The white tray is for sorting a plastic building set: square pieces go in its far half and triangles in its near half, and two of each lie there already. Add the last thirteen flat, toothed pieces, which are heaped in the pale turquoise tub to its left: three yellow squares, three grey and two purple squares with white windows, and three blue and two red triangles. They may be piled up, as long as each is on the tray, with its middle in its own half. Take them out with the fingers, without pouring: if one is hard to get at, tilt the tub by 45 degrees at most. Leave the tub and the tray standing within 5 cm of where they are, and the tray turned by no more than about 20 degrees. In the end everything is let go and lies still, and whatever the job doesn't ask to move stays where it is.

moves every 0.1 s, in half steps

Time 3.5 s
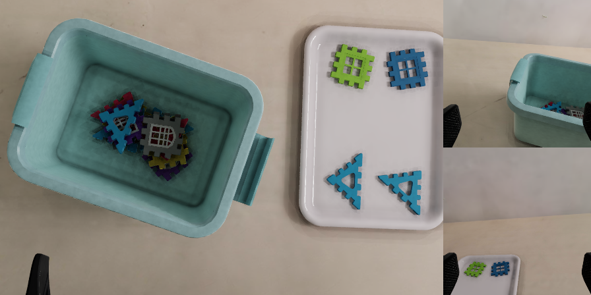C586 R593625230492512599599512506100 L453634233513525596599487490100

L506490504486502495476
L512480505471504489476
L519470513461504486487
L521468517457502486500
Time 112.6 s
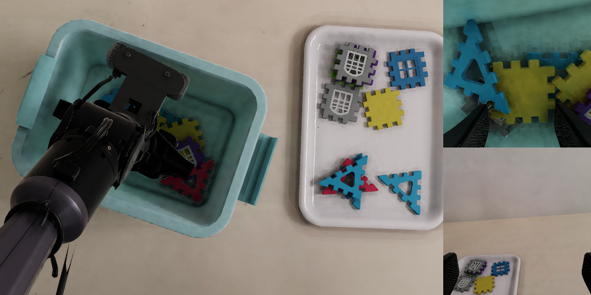C586 R593625230492512599599512506100 L483679262505599509590499456053

hold
L500500500498500500494
L500502500498500500494
L500502500498500500488
L500500500500500500488
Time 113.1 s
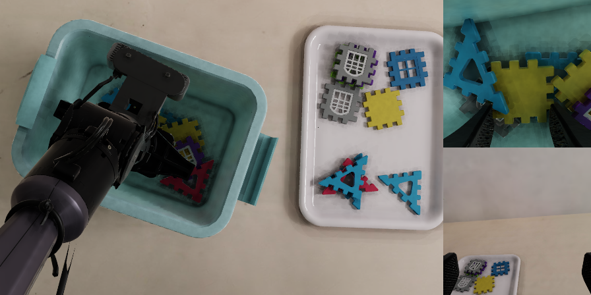C586 R593625230492512599599512506100 L483679262505600508590499456044

L500500500500500500488
L500500500500500500494
L500500500500500500494
L500500500500500500494
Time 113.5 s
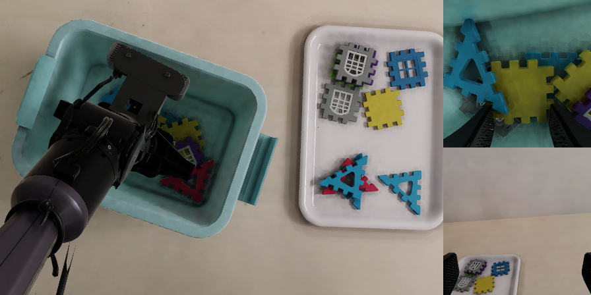C586 R593625230492512599599512506100 L483679262505600508590499456044

L504484500500500500504
L508470500
L524430501502498498500
L536396500504496496500
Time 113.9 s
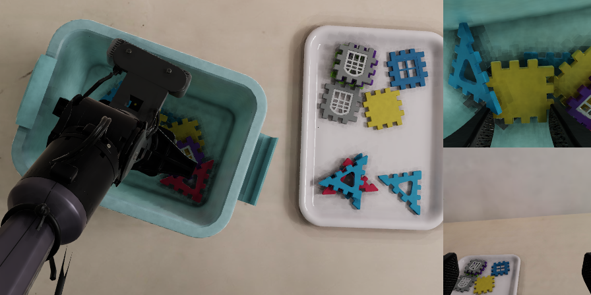C586 R593625230492512599599512506100 L485674262505600508590499457044

L554376502506494494500
L562374501506492492500
L574384503504492492500
L582392506504490492500
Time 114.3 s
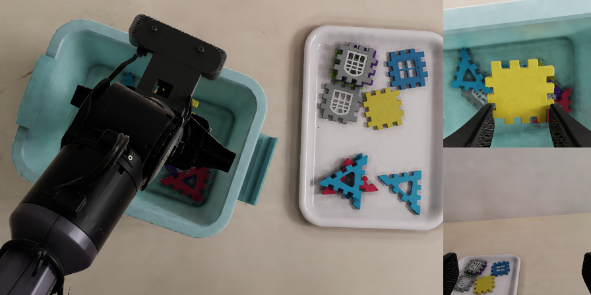C586 R593625230492512599599512506100 L495655264509599512592496460044

L587416510504492492500
L585438512504492494500
L579460515502492496500
L581478518502492496500
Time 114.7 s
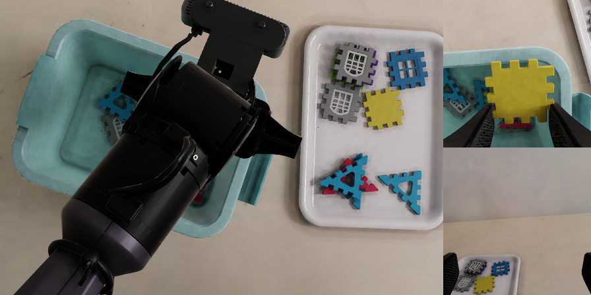C586 R593625230492512599599512506100 L509644267513598514593493465044

L581486522502494496500
L581494522504494498500
L581504524504494498500
L581512524504494498500
